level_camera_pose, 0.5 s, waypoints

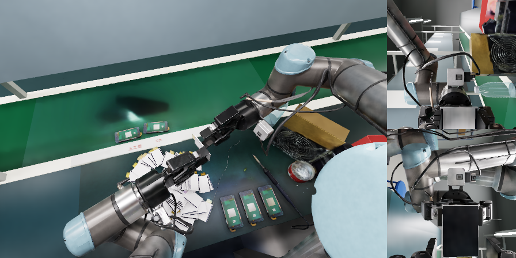R 27 424 210, -82 -1 -57, 0 -100 1, 61. L 24 425 167, 83 0 56, 0 100 0, 44. Camera 735, 0 87 50, 100 0 0
R507606302418499443500400501061 L506606292583500556500600500044

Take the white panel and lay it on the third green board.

R506606301418500443500400500060 L507606293582501557500600499034
